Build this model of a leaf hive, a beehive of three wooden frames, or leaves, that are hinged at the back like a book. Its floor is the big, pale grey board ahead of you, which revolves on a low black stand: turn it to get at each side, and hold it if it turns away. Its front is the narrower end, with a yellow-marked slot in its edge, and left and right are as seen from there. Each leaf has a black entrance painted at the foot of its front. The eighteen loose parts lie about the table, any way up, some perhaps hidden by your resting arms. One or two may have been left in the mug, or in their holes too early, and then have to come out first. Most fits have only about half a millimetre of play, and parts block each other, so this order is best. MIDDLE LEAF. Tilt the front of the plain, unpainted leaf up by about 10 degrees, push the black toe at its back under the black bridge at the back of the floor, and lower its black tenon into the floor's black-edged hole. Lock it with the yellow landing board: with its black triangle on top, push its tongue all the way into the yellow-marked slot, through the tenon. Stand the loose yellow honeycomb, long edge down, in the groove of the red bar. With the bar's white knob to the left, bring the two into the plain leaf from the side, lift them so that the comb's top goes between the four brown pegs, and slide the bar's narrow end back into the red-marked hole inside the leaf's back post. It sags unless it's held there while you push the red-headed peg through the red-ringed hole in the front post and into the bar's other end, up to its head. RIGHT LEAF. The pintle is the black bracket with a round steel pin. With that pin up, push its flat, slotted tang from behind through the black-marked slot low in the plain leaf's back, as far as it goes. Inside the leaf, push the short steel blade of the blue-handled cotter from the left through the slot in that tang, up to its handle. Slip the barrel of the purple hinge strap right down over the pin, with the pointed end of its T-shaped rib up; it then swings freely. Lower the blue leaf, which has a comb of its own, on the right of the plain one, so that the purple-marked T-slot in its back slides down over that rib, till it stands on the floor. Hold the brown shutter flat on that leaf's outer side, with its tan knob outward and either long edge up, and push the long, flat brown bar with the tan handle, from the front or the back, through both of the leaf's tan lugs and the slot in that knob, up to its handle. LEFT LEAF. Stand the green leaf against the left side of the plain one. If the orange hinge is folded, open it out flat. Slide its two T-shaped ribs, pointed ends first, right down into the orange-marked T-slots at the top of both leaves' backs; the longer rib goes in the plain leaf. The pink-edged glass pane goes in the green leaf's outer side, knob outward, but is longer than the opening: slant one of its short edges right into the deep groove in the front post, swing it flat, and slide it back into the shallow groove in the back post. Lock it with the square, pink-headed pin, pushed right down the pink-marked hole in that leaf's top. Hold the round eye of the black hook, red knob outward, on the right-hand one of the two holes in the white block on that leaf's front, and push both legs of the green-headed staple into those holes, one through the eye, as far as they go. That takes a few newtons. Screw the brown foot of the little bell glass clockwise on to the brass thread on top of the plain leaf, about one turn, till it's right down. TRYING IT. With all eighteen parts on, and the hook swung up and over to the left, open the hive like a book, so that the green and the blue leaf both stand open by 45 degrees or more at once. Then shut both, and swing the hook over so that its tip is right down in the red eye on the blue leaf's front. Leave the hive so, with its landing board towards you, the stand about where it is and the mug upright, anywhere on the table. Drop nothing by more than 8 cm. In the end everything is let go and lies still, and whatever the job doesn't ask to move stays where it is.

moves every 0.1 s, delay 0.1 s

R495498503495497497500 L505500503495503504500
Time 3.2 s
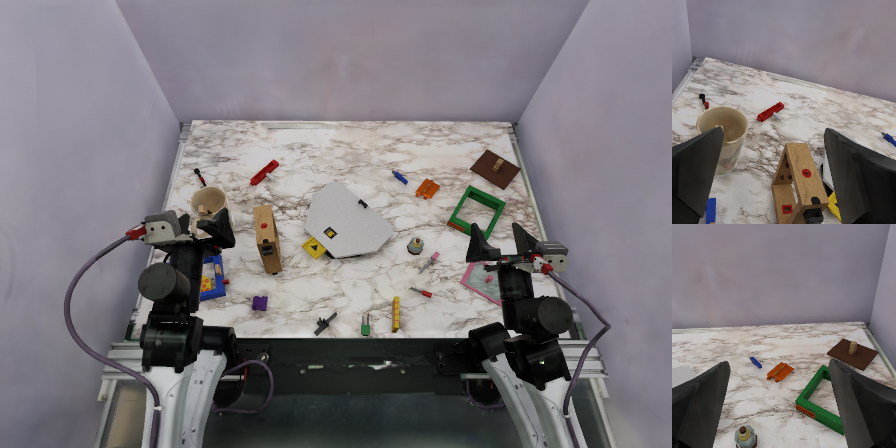C560 R583662345495472596600505506082 L435660348493491599596474504082

R491497506490495493500 L510500506490507508500
R486496508484492490500 L515502508485510512500
R483493507483489489500 L518498506484513514500
R480494504483487489500 L521498502485515514500
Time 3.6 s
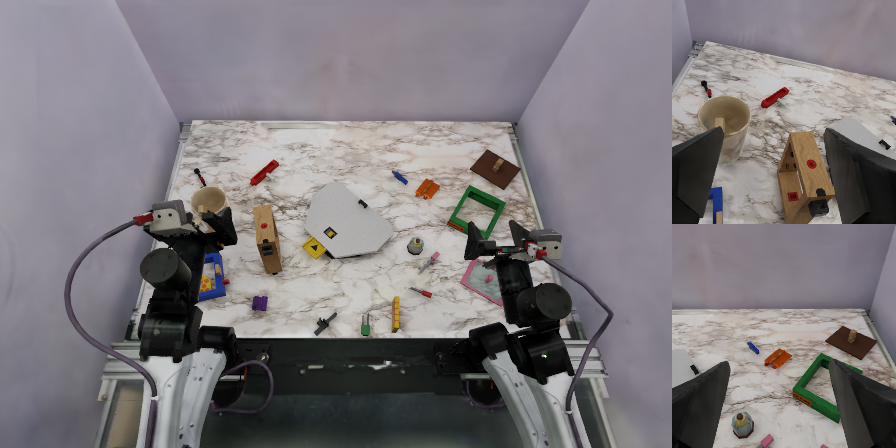C560 R581664348491487599600499509082 L437663351497505600598481504082

R480497503483487488500 L523499500485517514500
R479499502482486489500 L523501498485518514500
R480500502481486489500 L523502498484519514500
R481501502481486491500 L523502496484520513500
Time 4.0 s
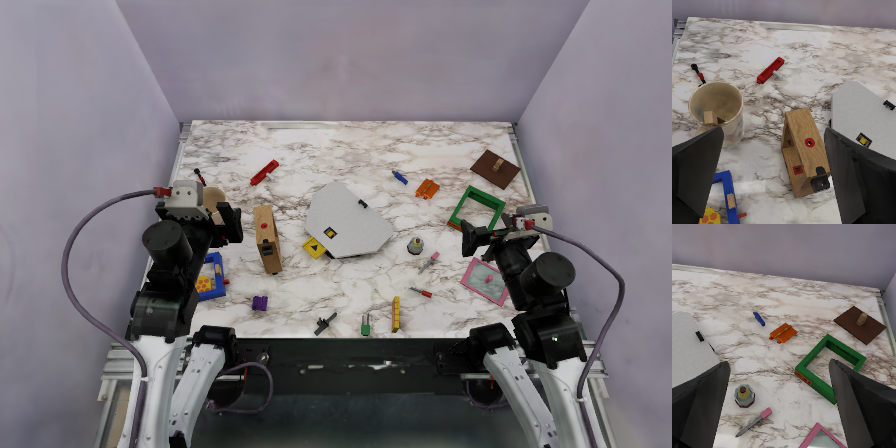C560 R576665350481509598598492520082 L442665353509524597599492493082

R482502501481486492500 L523502495485522512500
R483502500481486493500 L524501493486523511500
R484501499482486494500 L523500491487522509500
R487498497487489496500 L518496491491518507500
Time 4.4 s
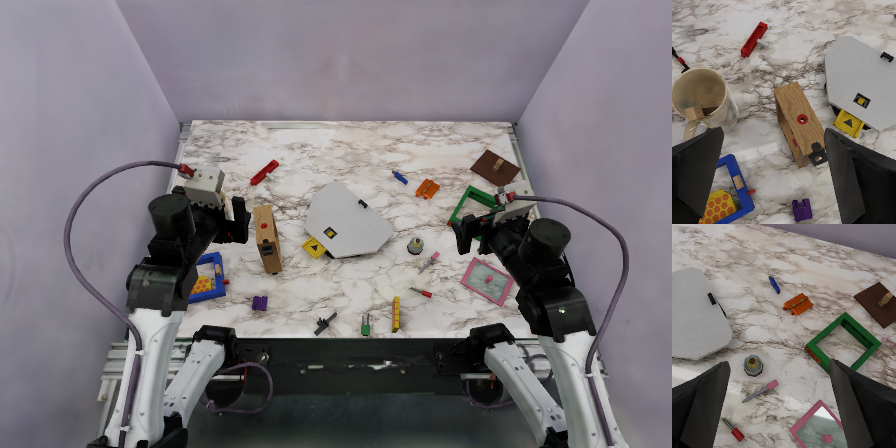C560 R572667352472532591594491532082 L447668353521543588597499477082

R488497496489490498500 L517494490493517505500
R489495495491491499500 L517493490494516504500
R489491496491491499500 L517492491495516504500
R491490498494492500500 L515490492497514503500
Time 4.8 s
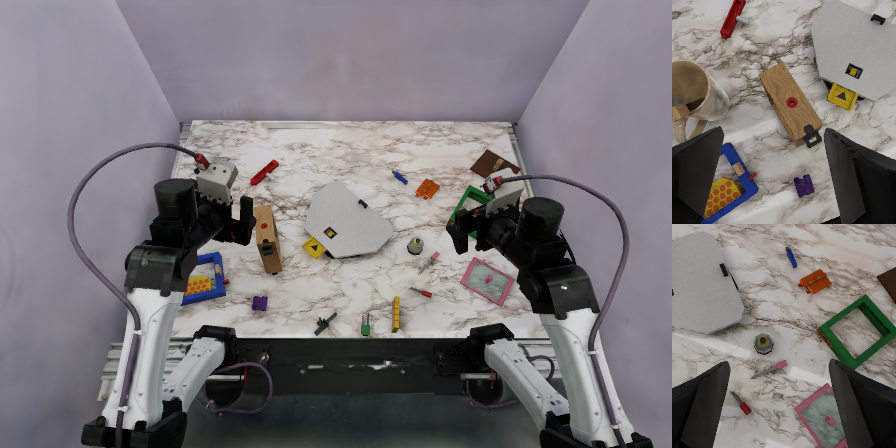C560 R570669352467545583591493540082 L450669352528553580594500466082

R491492498491491500500 L512491493499511502500
R490492497489490501500 L509491493501508501500
R489489497491491501500 L508490495502507500500
R490490496495492501500 L508487495504506500500
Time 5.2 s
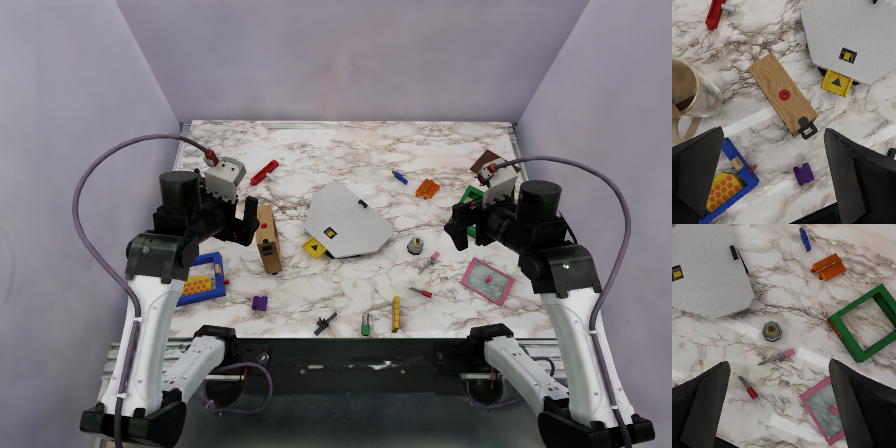C560 R568669353463555575589498546082 L451671352531558575592500462082

R493492494499494501500 L507486496504505499500
R496490494502496501500 L506487497504504499500
R496486495504496502500 L503491498503503499500
R496485496505497502500 L502495498
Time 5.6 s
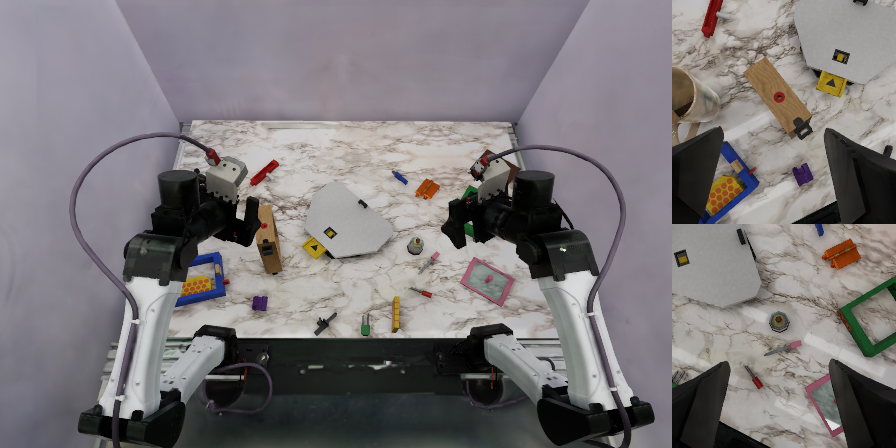C560 R567672353461560570588501548082 L453668351535555576591501458082

R496486497504497502500
R498489499503498501500
R499495501
hold
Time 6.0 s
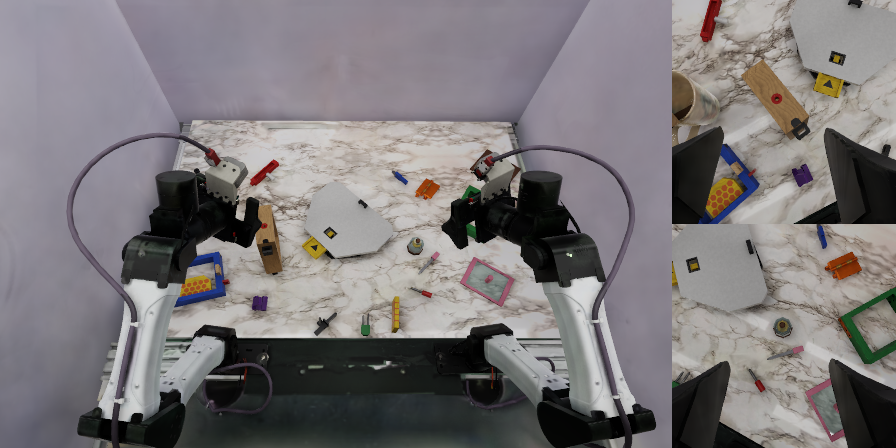C560 R566667352458555572586500551082 L453668351536555576590501457082

R501503501
R501502500
R501502500
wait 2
L504495513500505505500
L509489526500511510500
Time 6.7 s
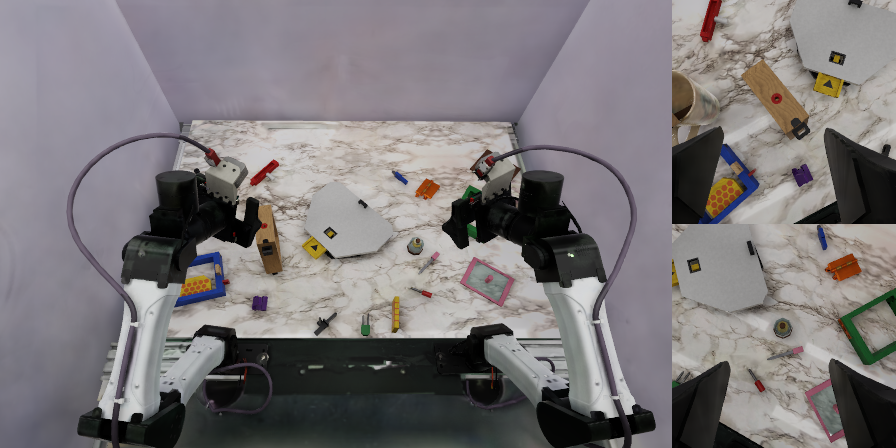C560 R566667352458556572586500551082 L453667351536555576590501456082

L509489526500511509500
L512496532499514512500
L514504531497515513500
L513498524500514511500
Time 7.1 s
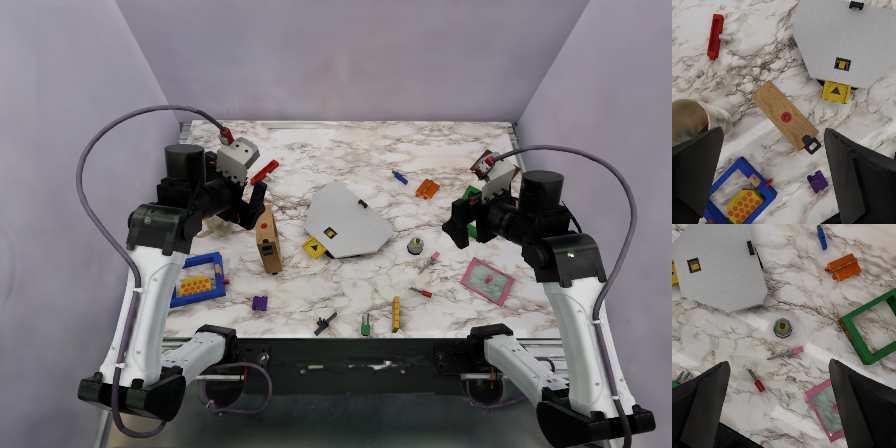C560 R566667352458556572586500551082 L457664361538560570584510446082

L516496529501516511500
L516502530500517512500
L516503527500515510500
L519509529499517510460
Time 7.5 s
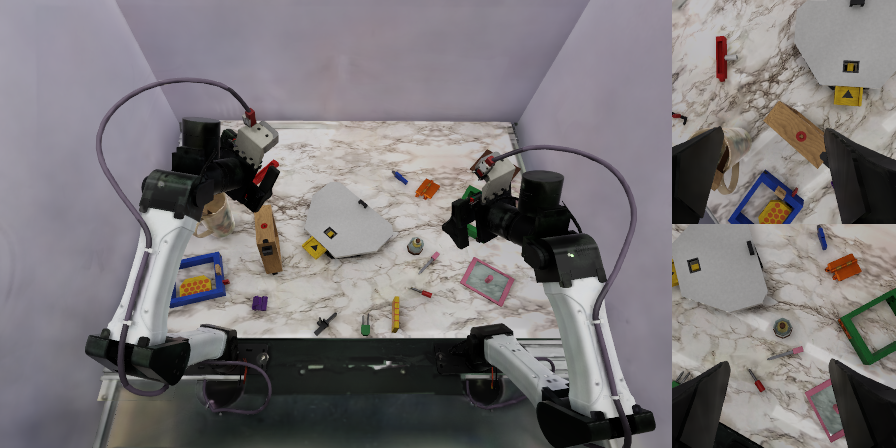C560 R566667352458556572586500551082 L462661372542563565573519435082

L520512528499517511460
L519508526500516510460
L522512529500517510460
L523516528499518510461
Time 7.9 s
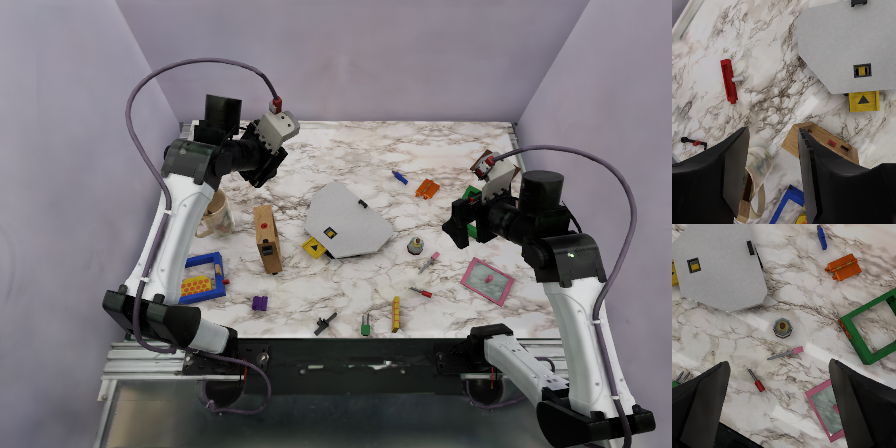C560 R566667352458556572586500551082 L467664381545567559561526425022

L522515526499517509478
L525519527499517509500
L525523525499518509500
L525522523499517509500
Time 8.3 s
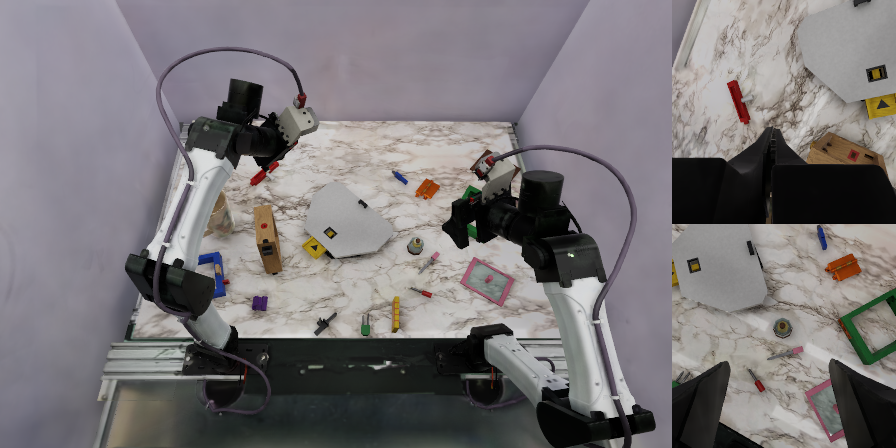C560 R566667352458556572586500551082 L474667391547571553546531417000

L526525523499518509500
L527528522499518509500
L526529520499518508500
L528532519499518508500
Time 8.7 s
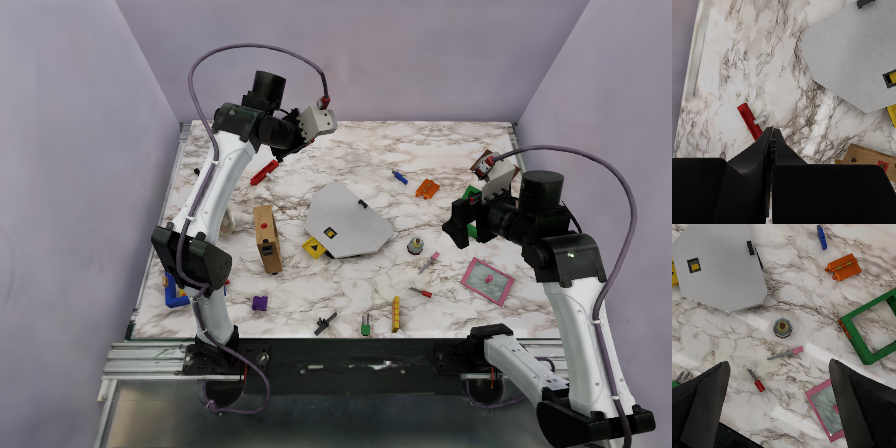C560 R566667352458556572586500551082 L482673400549574546530536411000

L528534518499518508500
L529534517499518508500
L530537515498519507500
L529539513498519507500
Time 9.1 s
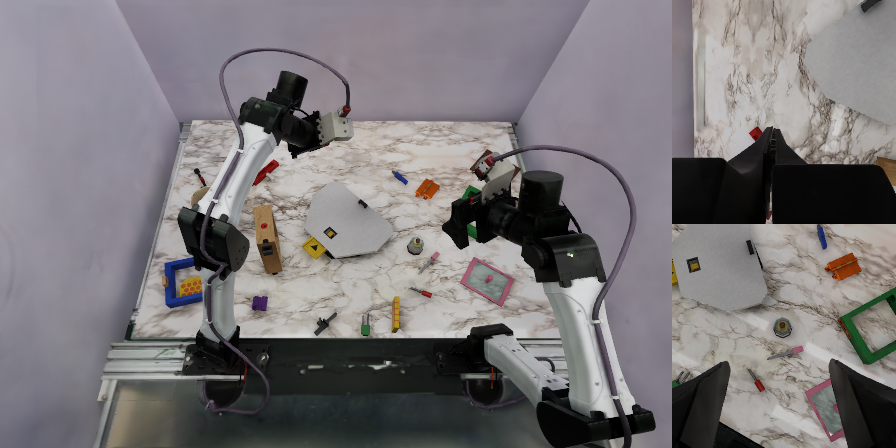C560 R566668352458556572586500550082 L490682408550577539512539409000

L529541511498519507500
L528544508498519507500
L529544506498519507500
L529545504498519506500
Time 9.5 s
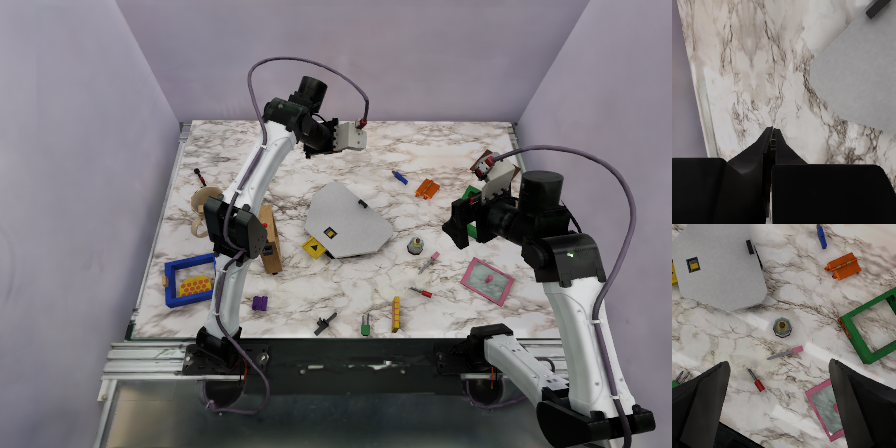C560 R566668352458556572586500550082 L499693413550580532494540408000

L520534501498514505500
L519535498497514504500
L520537497497514504500
L523539499498516504500
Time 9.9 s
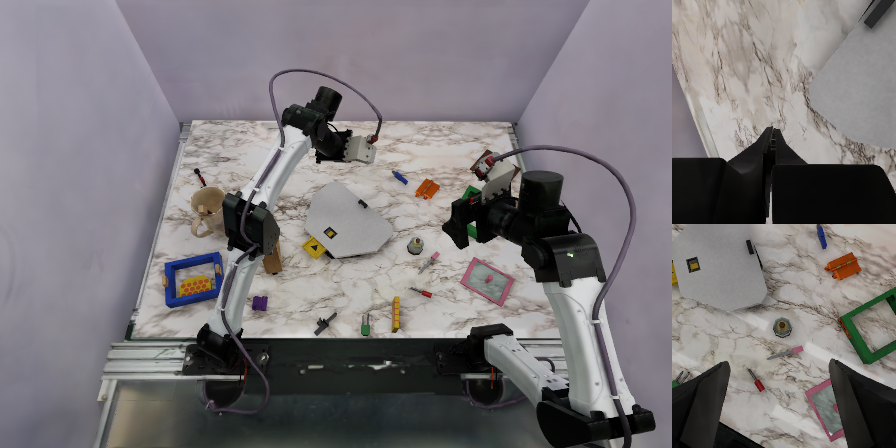C560 R566668352458556572586500550082 L505701415550582526480541411000

L526548496497517505500
L527553493496518506500
L518541491496513505500
L514533491496511503500
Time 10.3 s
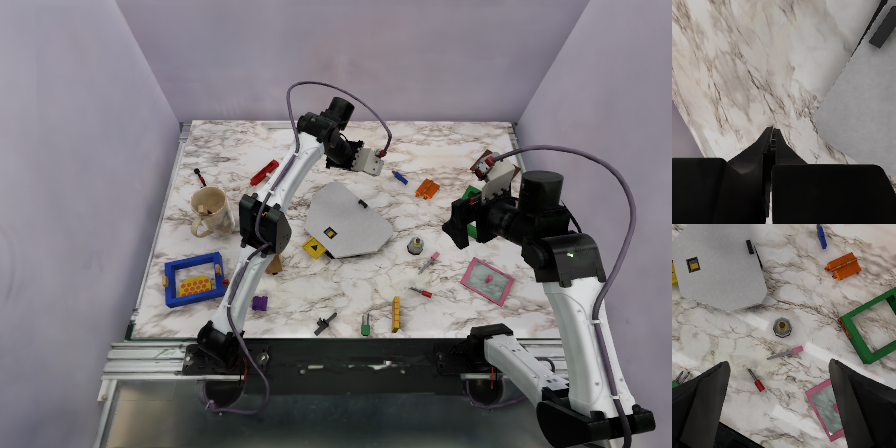C560 R566668352458556572586500550082 L513714417550584520465540415000

L510528490496510503500
L509525492497509502500
L510529491496509502500
L510529490495508502500
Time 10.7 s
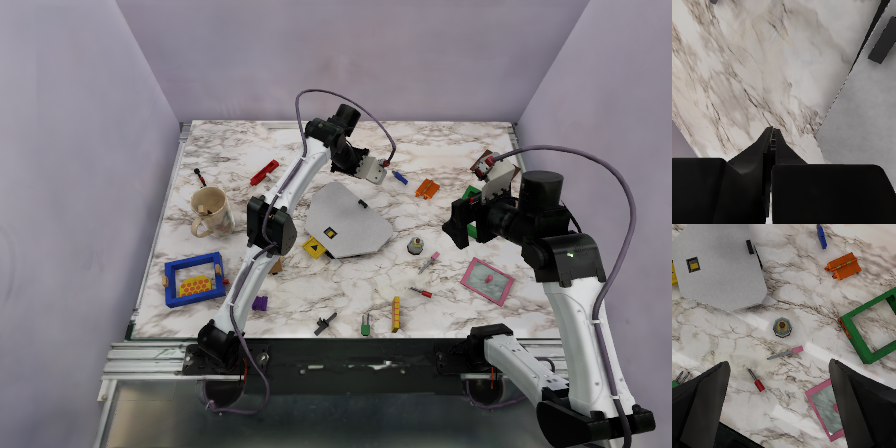C560 R566668352458556572586500550082 L515718417549585517459540418000

L509525490496507502500
L508524493496505501500
L506523495496504501500
L504523497496503500500
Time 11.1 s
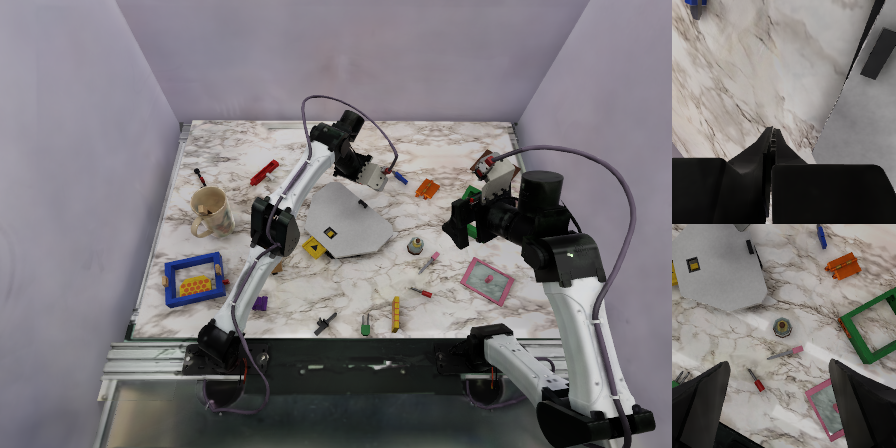C560 R566668352458556572586500550082 L517722416549586515454539420000

L504524497496502500500
L503522497496502500500
L503520497497501500500
L502523496496501500500
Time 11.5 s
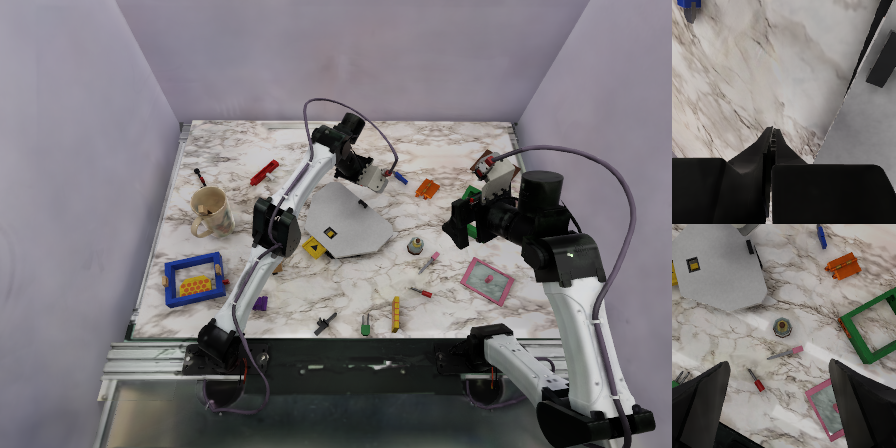C560 R566668352458556572586500550082 L518725417549586515454540421000

L501525494495501501500
L502508496
L503499498
L502499496
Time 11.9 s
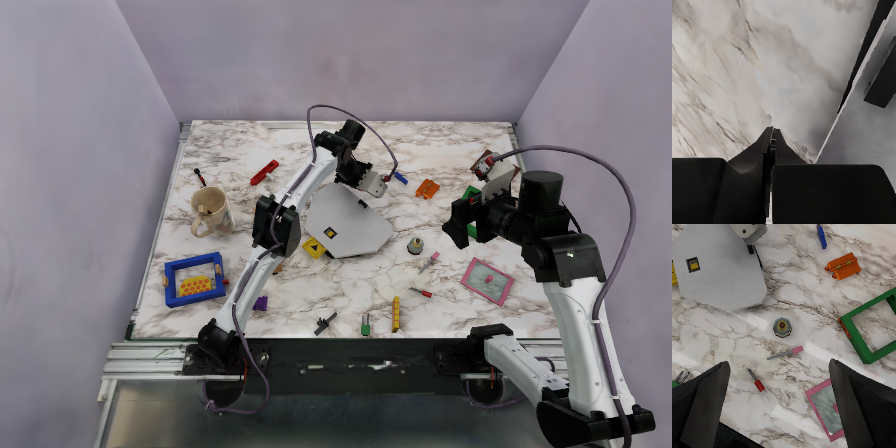C560 R566668352458556572586500550082 L517732417548587512453537420000

L501500495
L500501494
L500501494
L500499494
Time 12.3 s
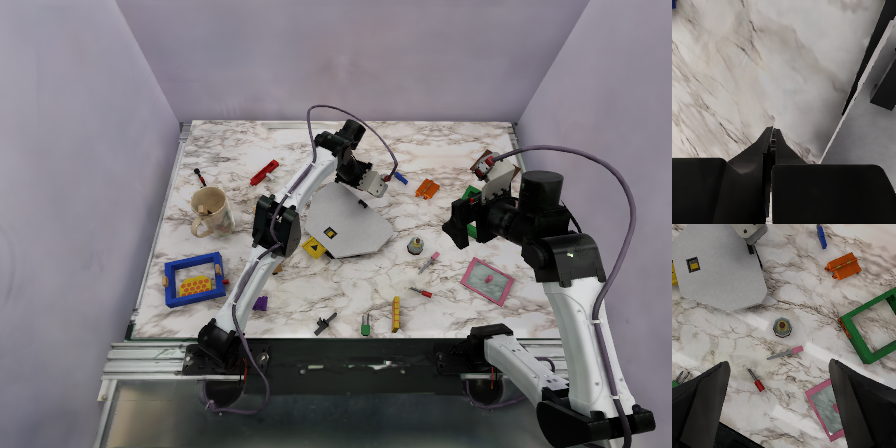C560 R566668352458556572586500550082 L517733417548587512453537420000

L501496496
L500496496
L500496497
L499496497
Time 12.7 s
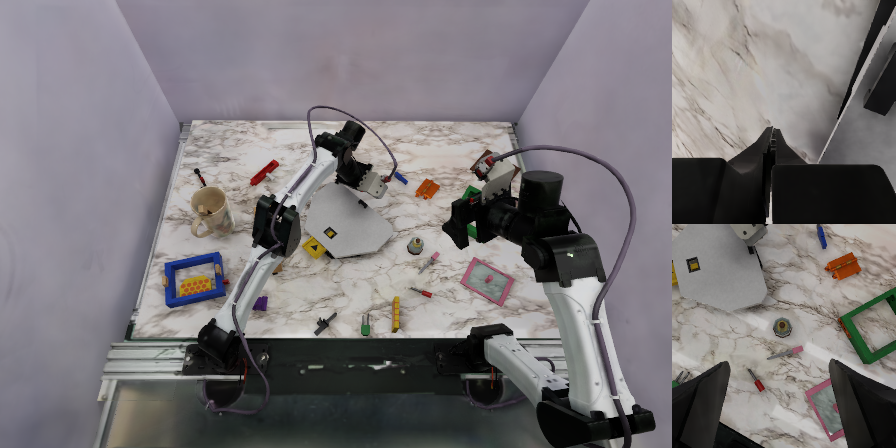C560 R566668352458556572586500550082 L518733416548587510453536419000

L500494499
L500494500
L500495501
L500498500
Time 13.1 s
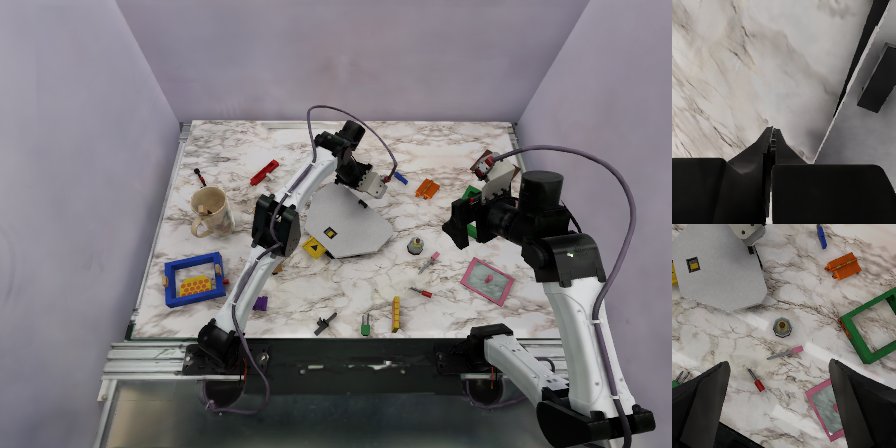C560 R566668352458556572586500550082 L518732416548587510453536420000

hold
hold
L495500495
L490500490
L478499490
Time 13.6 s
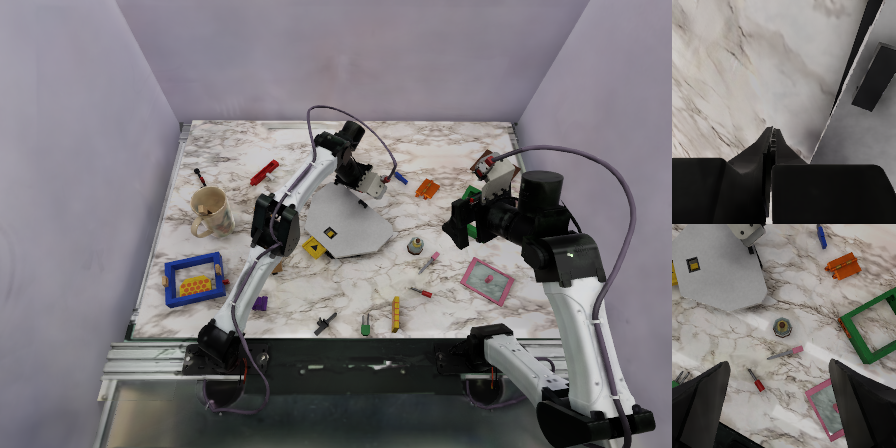C560 R566668352458556572586500550082 L516734412546588507452532419000

L471493500505500497500
L459499505503499498500
L451507509
L456513511
